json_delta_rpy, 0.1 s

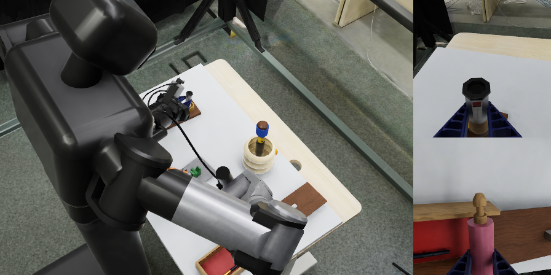R 306 -244 98, 27 9 -96, 95 13 28, 21. L 393 247 95, 86 34 -38, 32 -94 -11, 20. Camera -134 -641 1369, 32 47 -83, 83 -56 0

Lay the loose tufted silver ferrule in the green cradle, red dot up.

{"right": {"grip": 0.00}, "left": {"position": {"x": -8.9, "y": -15.9, "z": -1.9}, "rotation": {"roll": 2.4, "pitch": 6.6, "yaw": -4.8}, "grip": 0.00}}
